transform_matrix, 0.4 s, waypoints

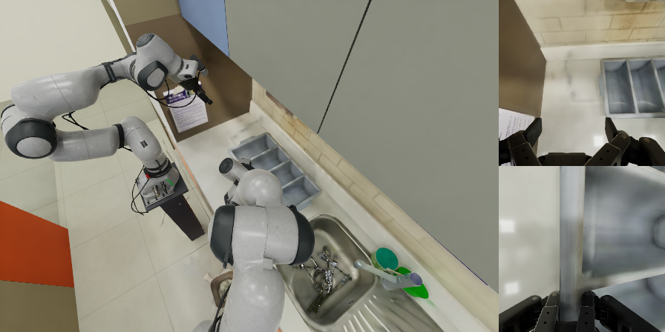R 397 87 49, 44 0 -90, 90 2 44, 22. L 351 466 393, 50 0 -86, -3 -100 -2, 89. Camera 84 -341 1009, 30 48 -82, 85 -53 0
right matrix: -0.019 0.899 0.438 0.397 1.000 0.020 0.001 0.087 -0.008 0.438 -0.899 0.049; gripper: 0.022
left matrix: 0.863 -0.030 0.504 0.351 -0.036 -0.999 0.002 0.466 0.504 -0.019 -0.864 0.393; gripper: 0.089

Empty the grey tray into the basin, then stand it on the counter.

right matrix: -0.022 0.901 0.434 0.395 1.000 0.017 0.016 0.091 0.007 0.434 -0.901 0.048; gripper: 0.000
